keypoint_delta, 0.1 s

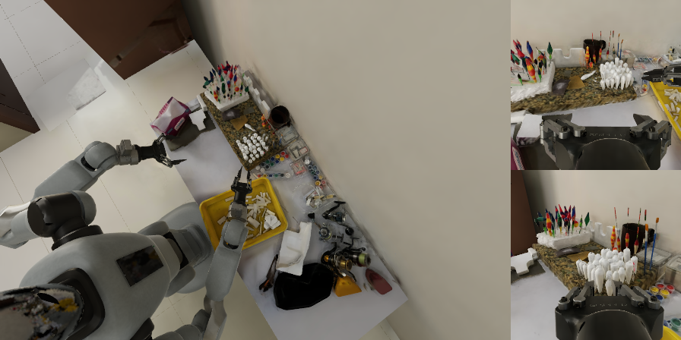R -43 1017 184, 13 36 93, 99 1 -14, 28. L -303 946 258, 79 56 26, 33 -2 -94, 102. Camera 1141, 0 99 17, 100 0 0

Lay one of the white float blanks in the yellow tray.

R500504510492500500502500501
